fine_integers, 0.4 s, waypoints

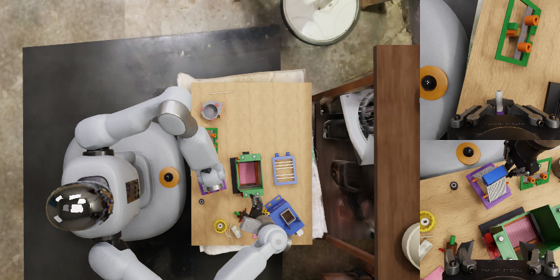R 502 -118 240, -15 29 -95, 44 88 20, 70. L 369 22 92, -1 0 -100, 99 15 -1, 11. Camera 343 132 1992, 2 1 -100, 99 -12 2
50194,-11789,24008,-6276,-28412,-3714,6978,36908,2221,9176,-20473,-23723,49,1079

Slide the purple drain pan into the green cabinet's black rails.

54286,-9785,26344,-7102,-28891,-4570,7042,36999,1643,10069,-18733,-25165,87,0
